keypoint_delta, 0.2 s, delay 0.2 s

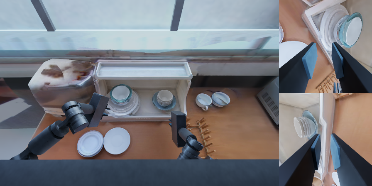R 188 689 333, -5 75 66, 6 66 -75, 17. L -181 643 374, 21 87 45, 37 -50 79, 26. Base. Camera 827, 1 79 62, 100 -1 0

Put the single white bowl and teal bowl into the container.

R500500500500503496500497503 L497500497500497504497501497 B500500500
